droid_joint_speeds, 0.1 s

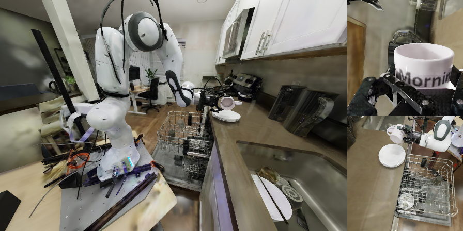R joints -30 14 30 -129 -118 103 47, 627 -221 153, 48 -88 0, -11 -7 -99, 82. Camera -19 -501 362, 53 72 -45, 81 -58 1

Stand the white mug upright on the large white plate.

[0.19, 0.30, -0.08, 0.41, 0.02, -0.03, -1.99, 0.52]
